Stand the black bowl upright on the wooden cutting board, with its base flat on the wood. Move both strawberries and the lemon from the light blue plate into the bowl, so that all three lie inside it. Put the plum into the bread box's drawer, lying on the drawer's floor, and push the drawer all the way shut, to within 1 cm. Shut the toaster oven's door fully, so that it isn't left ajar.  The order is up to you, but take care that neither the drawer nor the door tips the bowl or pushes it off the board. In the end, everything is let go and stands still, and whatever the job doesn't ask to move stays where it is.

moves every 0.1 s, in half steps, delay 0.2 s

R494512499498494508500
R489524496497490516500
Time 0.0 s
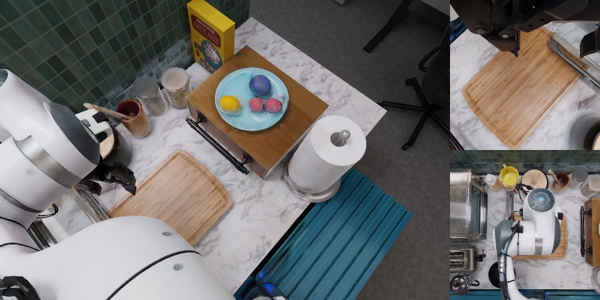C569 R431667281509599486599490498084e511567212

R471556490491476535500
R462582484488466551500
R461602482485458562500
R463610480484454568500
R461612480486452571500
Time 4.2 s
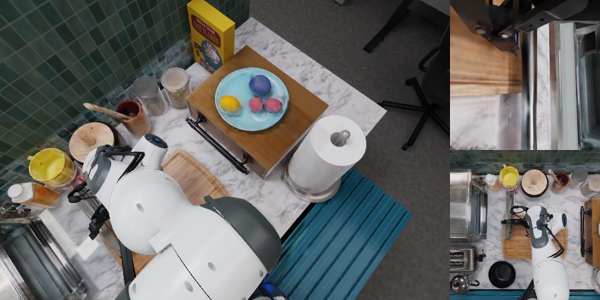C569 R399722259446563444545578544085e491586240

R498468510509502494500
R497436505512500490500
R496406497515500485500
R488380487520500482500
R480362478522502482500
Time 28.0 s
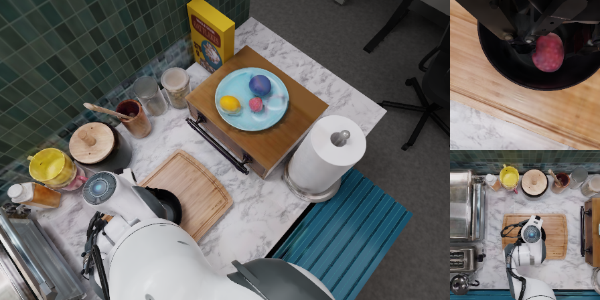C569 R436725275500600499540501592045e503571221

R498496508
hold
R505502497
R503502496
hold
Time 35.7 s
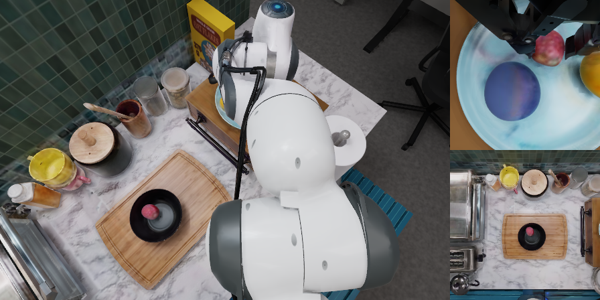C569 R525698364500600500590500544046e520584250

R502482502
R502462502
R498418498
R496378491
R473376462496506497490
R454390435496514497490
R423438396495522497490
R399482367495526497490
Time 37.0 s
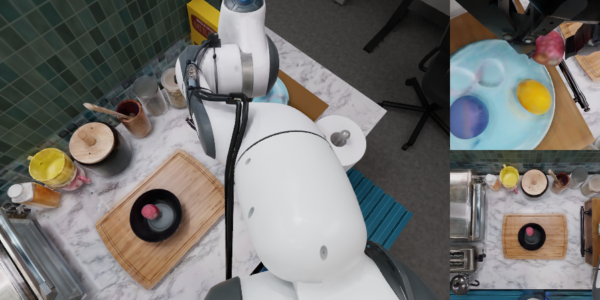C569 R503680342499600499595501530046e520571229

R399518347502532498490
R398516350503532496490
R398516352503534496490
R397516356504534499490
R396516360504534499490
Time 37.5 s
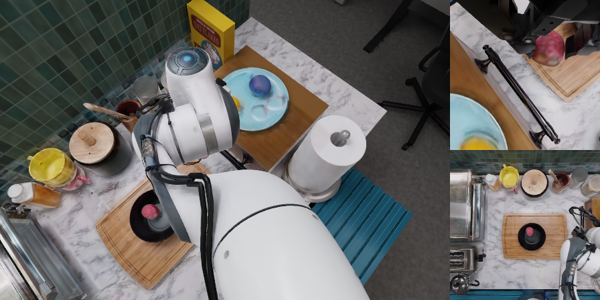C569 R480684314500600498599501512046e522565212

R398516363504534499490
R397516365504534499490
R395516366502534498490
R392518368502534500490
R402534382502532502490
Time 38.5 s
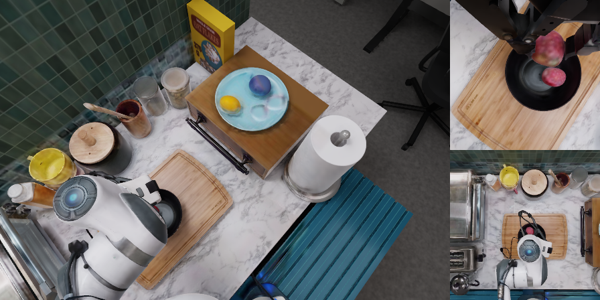C569 R443696267501600502598500480046e522564197

R485614501496508501490
R487598505496506499490
R488578508
R489562512
R491548514
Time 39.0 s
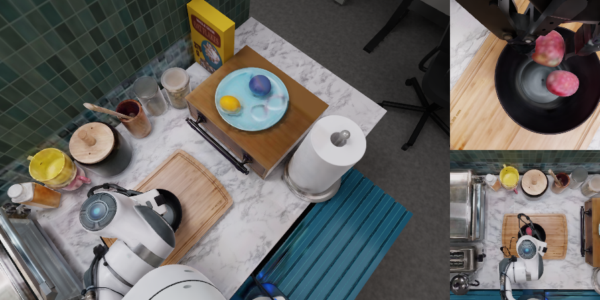C569 R442716264500600500597500478046e514565207

R493540515
R495526515
R495518515
R496510518
R496506518
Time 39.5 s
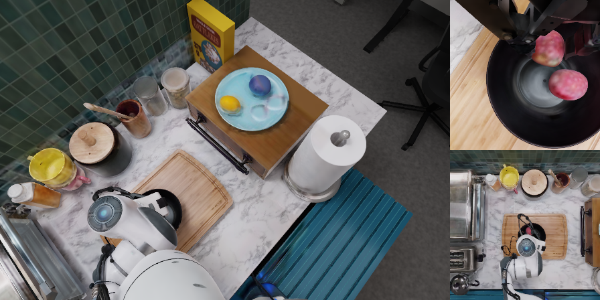C569 R441723263500600499597500478046e509567212

R496504518
R496504518
R495504515
R494506509
R493504503
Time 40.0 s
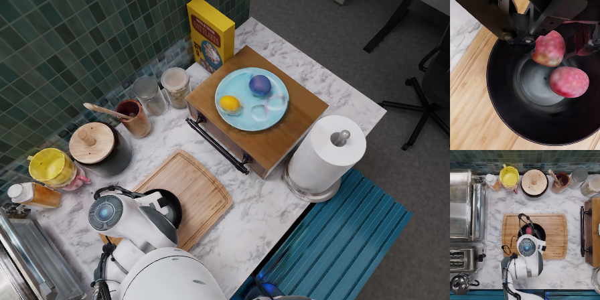C569 R441724264500600500597500476046e508567213

R494504499
R497500495
R499498496
R503496496
R502496498
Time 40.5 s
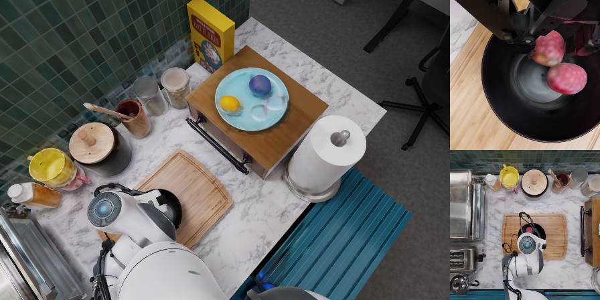C569 R440725266500600500597500476046e507568215

R504496499
R504496499
R504496499
R502496498
R502496498
R502496498500500500514
R502496498500500500512
R503496496500500500512
R505496497500500500507
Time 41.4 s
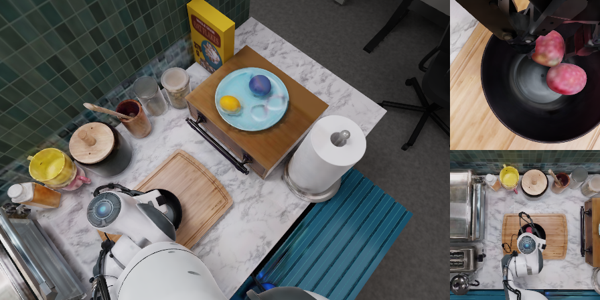C569 R440725266500600500597500476049e507568214

R505478497
R505460497
R503408496
R500364498
R509332516500496502527
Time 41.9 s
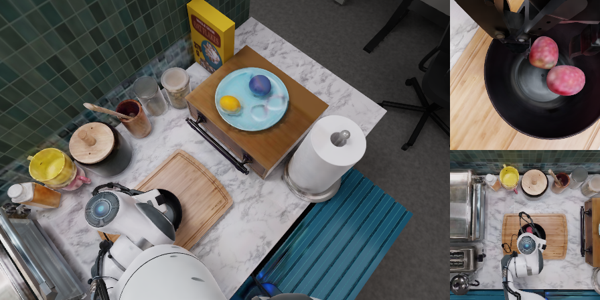C569 R441722266501600500597499475058e510567212

R520318533499492504527
R545346570499470504524
R565382603497452504515
R581428631495442503506
R590460649496438501500
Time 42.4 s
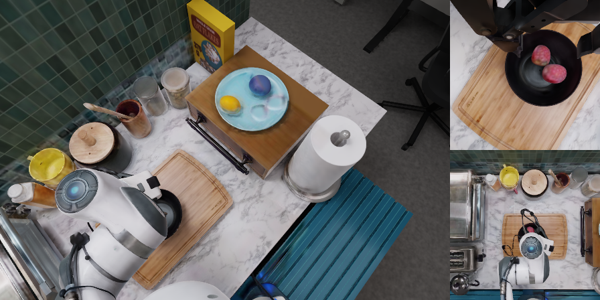C569 R445693272501600502598499482082e522564199

R594478660496436499500
R591484666496436497500
R588486669496434497500
R587486673499434496500
R586486677499434496500
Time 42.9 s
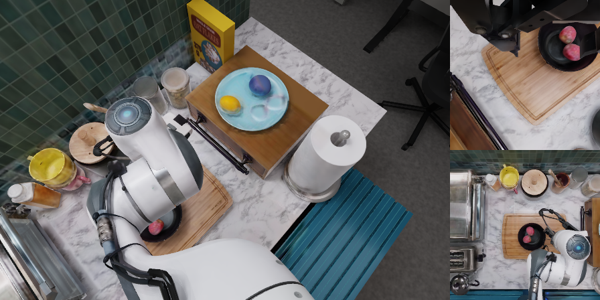C569 R464682297499600501598501519084e525564202

R586486677499434496500
R586490679496434497500
R585494681496436497500
R583506682496436499500
R580518686496434499500
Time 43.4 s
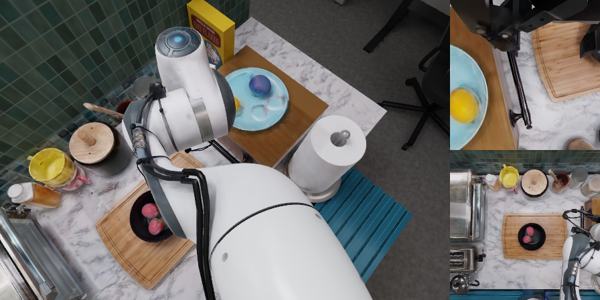C569 R483675325500600502583499555084e521566216

R572534676496438501500
R564544664496442501500
R544546634496456501500
R527544606498466502500
R506534571497478504500
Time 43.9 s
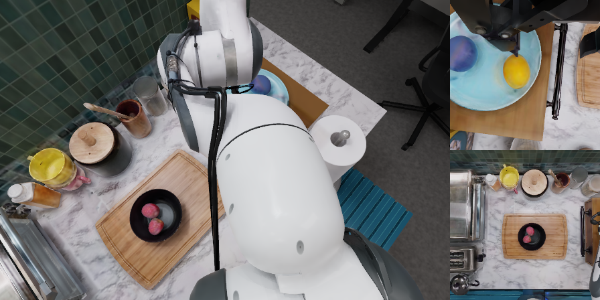C569 R500675352502600501559498581084e516574234

R493526545499486504500
R488520530499492506500
R487518522499494506500
R488518520499496506500
R488522518499496506500
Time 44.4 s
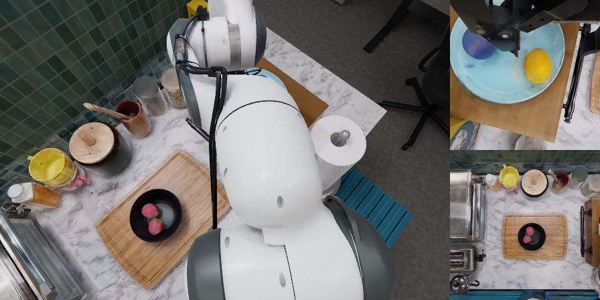C569 R504677361503600500550498587084e515580244

R491522516
R495518513
R498510510
R499502506
R498496502
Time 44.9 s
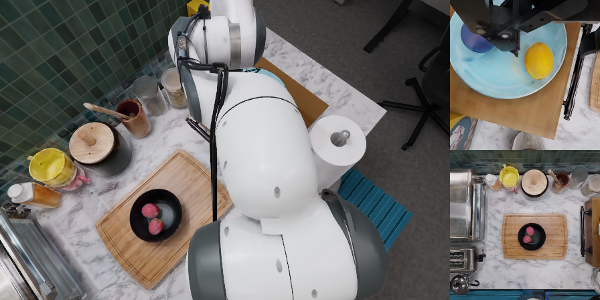C569 R503680363501600499549500587084e515581246

R498494500
R498494498
R501496496
R501498496
R501498494
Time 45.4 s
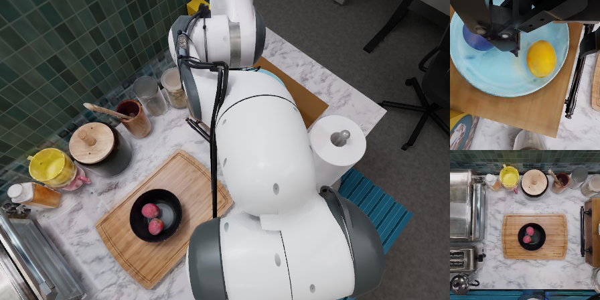C569 R502680364500600500548500588084e515582247

R501498494
R501498494
R501498494
R501500494
R501500494
R501502494
R501502496
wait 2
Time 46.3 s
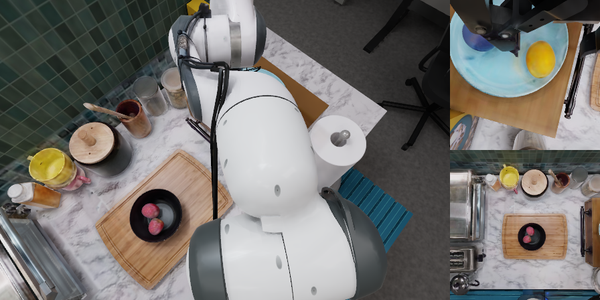C569 R502680363500600500548500588084e515582246

hold
hold
R499514504
R499528504
R502552502
R502574502
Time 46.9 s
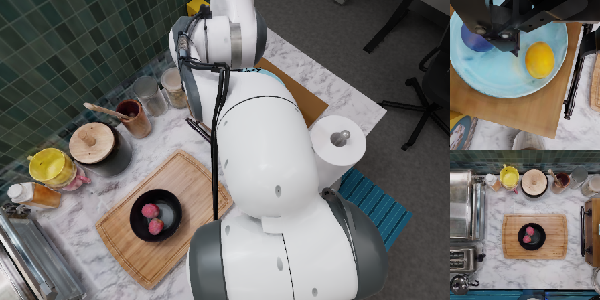C569 R503680363500600500548500587084e515582246

R501580504
R499582506
R498564508
R498548510
R496528511
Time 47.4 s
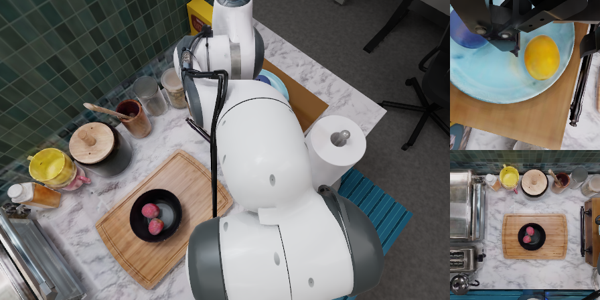C569 R503691362501600500549500587084e515582247

R496514511
R495508513
R496508511
R496508511500498502460
R496508511500498502460
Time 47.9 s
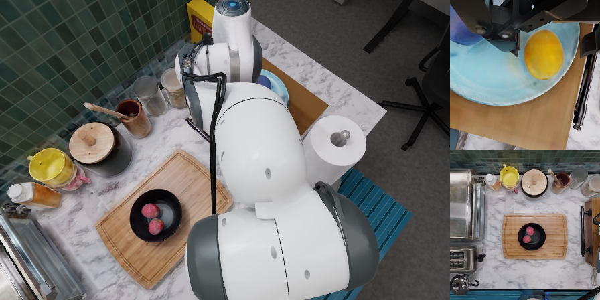C569 R503695362501600500549500587084e514583248

R498508512500498502460
R500506512500498500460
R500504510500500500460
R500504508500500500460
R501504504500500500460
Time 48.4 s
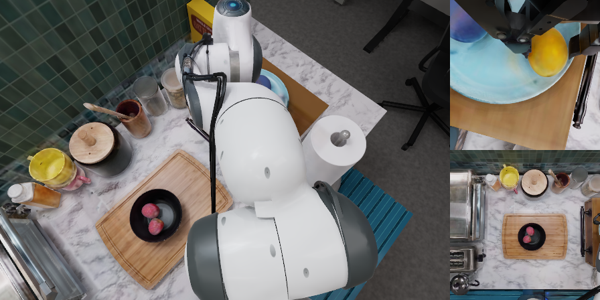C569 R503696362500600500549500587056e514584248

R502504502500500500460
R502504500
R502504498
R500504498
R500504498
R500504498
R500504498
R500504498
R500504498
R500504498
R500486498
R500468498
R498426491
R495386487
R477376454498492500490
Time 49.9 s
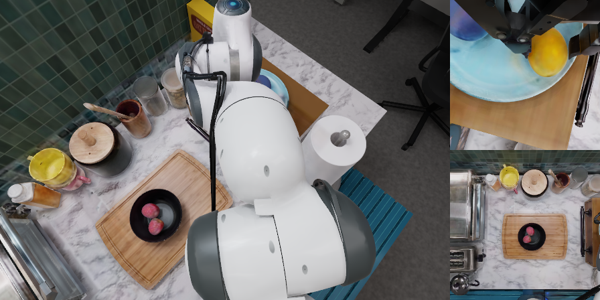C569 R503696363500600500548500587056e514584249

R461378421498486500490
R439416377498478498490
R428454344499472496490
R423484319499470494490
R422498313503468496490
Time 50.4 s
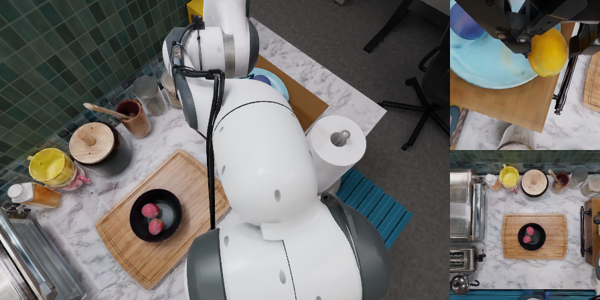C569 R495682357498600500543501590056e515579242

R426502313505468497490
R432502315507470497490
R433500319507470497490
R435500321507470497490
R434500325507470497490
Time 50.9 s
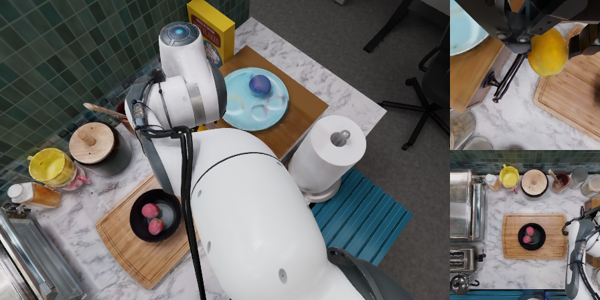C569 R477686328499600497524503597056e516570225

R435500329509472498490
R434500333508472500490
R436502336508472500490
R441512351508474500490
R446524364508474500490
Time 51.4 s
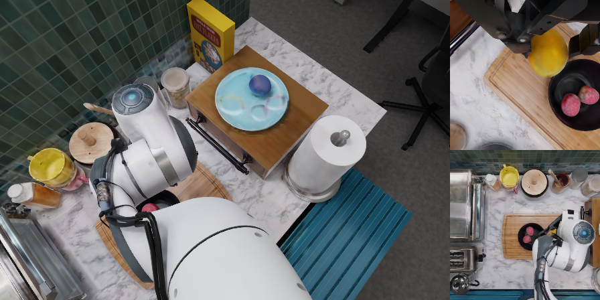C569 R460690298500600496503504600056e518565210

R466548399508484502490
R480570429508492502490
R498586461506500501490
R506594483506504501490
R505584495
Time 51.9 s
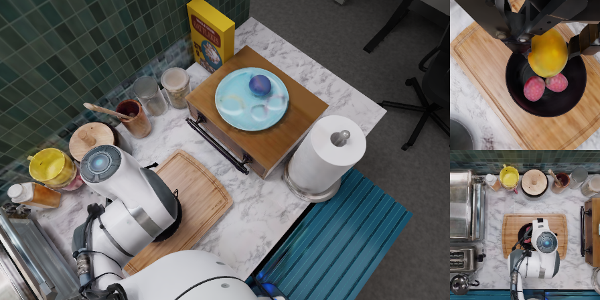C569 R449700277501600498488502599056e519564205

R502572498
R502554502
R499540504
R501526504
R501518504
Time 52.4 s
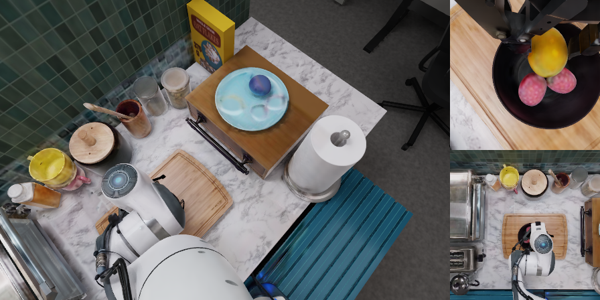C569 R450717275500600498489502599056e513566212

R504506503
R504496503
R504490503
R504486503
R503486505
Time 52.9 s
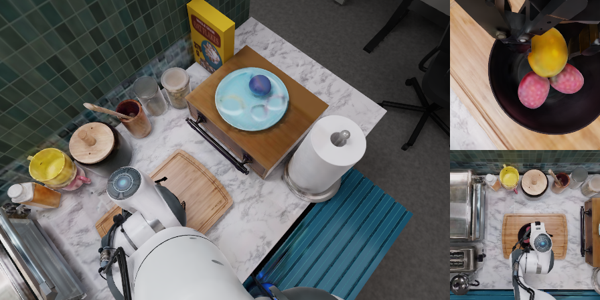C569 R450722275500600498489502599056e510568215

R504486503
R504486499
R505488497
R505490497
R504494499
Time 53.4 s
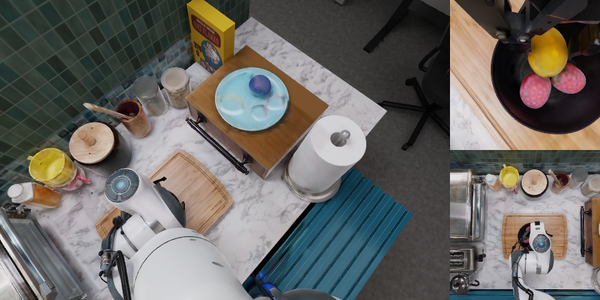C569 R449721276500600500490500599056e510568215

R504498499
hold
hold
hold
hold
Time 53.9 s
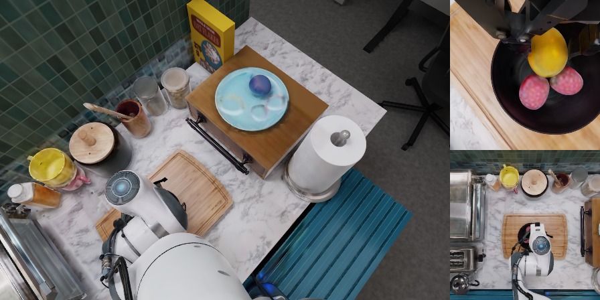C569 R450720276500600501490499600056e511567213

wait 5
R498502502498498500514
R498502502498498500512
R498502502498498500512
R498500502498498500507
R498480502
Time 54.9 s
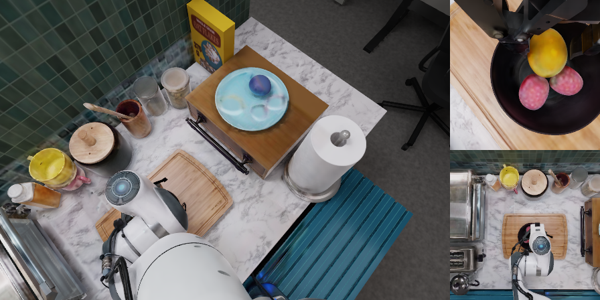C569 R450720276500600501490499600065e511567213

R498460502
R501408504
R507360506
R525340530506512499486
R543340550513524498486
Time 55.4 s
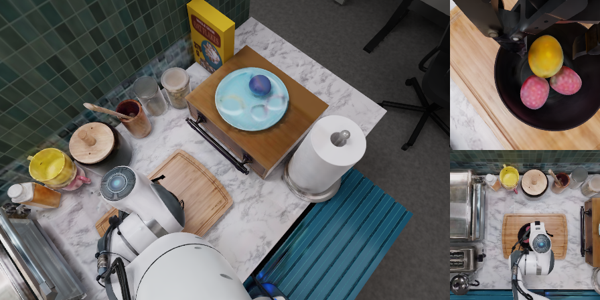C569 R450715277501600500489500599068e513566211

R573384584524548495488
R596430611533566490500
R610474633535576487500
R611500643537580487500
R604512652539580490500
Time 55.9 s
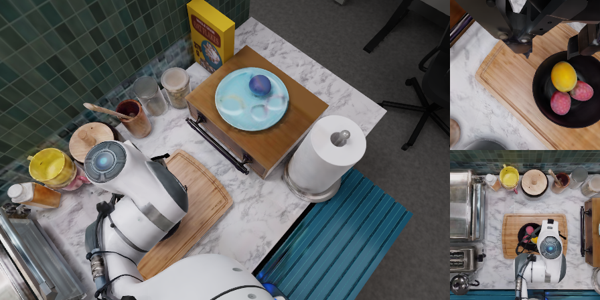C569 R459692291506599511510488599054e522564202

R594518658538580492500
R579532643536574493500
R567544630534566493500
R552566607523546497500
R539580590514526501500
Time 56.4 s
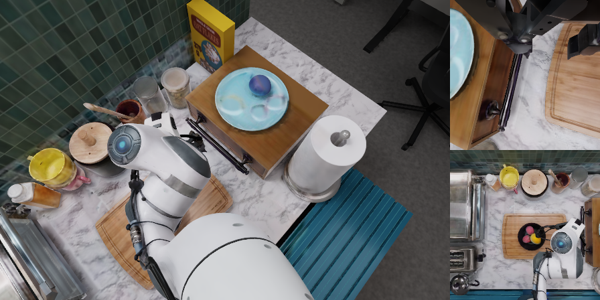C569 R481693316525593527552464578054e520565210

R532596572507512504500
R530602563503506505500
R524598550503504505500
R518592542
R507570534
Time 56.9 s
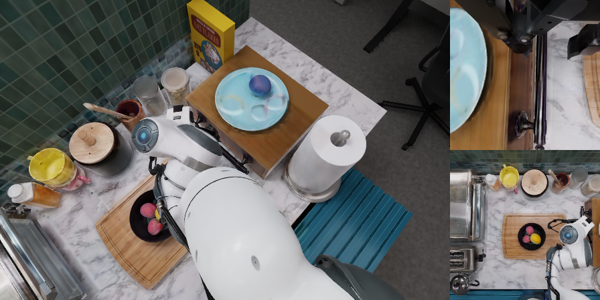C569 R490707330531590530561457567054e515570225

R501550527
R494528519
R493512515
R492504511
R492502509
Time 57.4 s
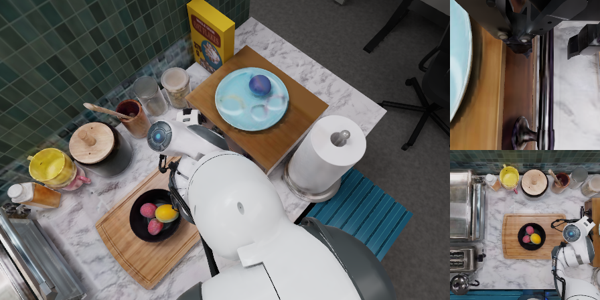C569 R493719334531590529561458567054e512574234

R493502507503502505460
R495504505503502505460
R495504503502502502460
R498504502502502502460
R498504500500500502467
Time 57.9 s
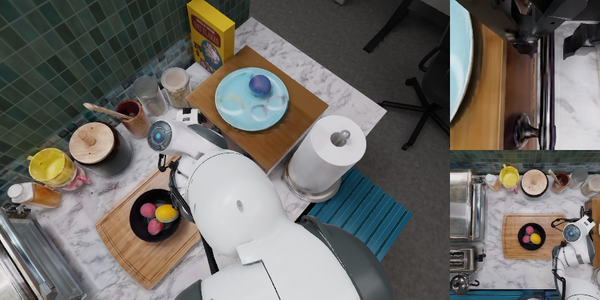C569 R493719335530590530562457566037e512575234

R498496500500500502472
R498496500500500502471
R498496500500500502471
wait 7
R488496487
R477496475
R458496455
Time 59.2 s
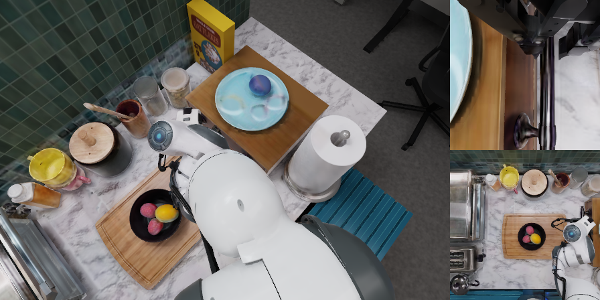C569 R492719335530591530562458566028e512575234

R438496436
R423496419
R414496411
R413496409
R415496409
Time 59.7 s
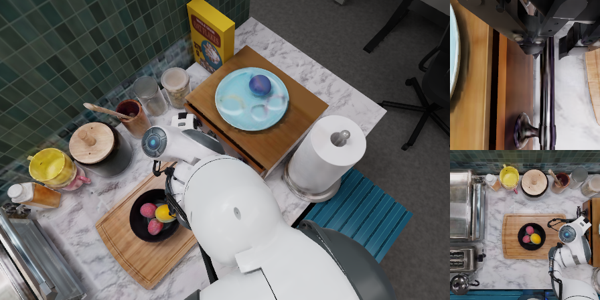C569 R487719330529591530563459566028e511574232

R416496411
R418496414
R425496419
R429496426
R445496442
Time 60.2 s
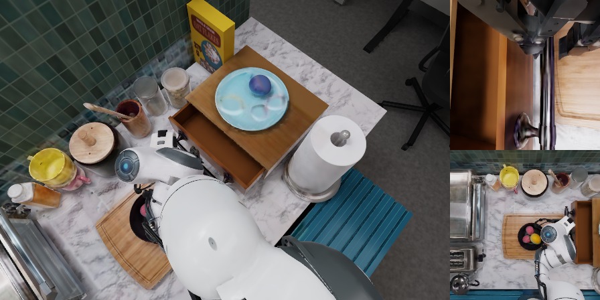C569 R474719316529591530563459566028e509572227

R456496454
R485496483500500498525
R507496506502500498525
R510496510503500496525
R513496507501500496519
